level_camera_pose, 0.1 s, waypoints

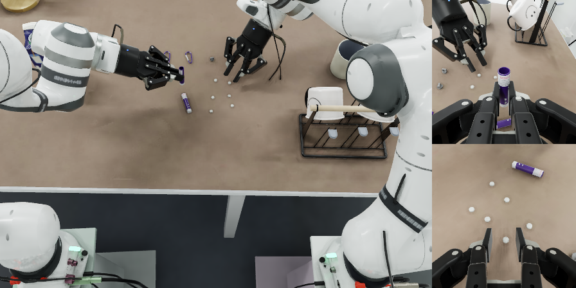R 56 963 643, -49 67 -57, -74 4 68, 33. L -89 867 578, 90 44 -1, 5 -11 -99, 12. Camera 998, 1 91 40, 100 -1 0
R514741411451567443426504568033 L478717394590544499505489401012

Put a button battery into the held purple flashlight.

R513745410450566444426501567032 L477717393591542505505499400000
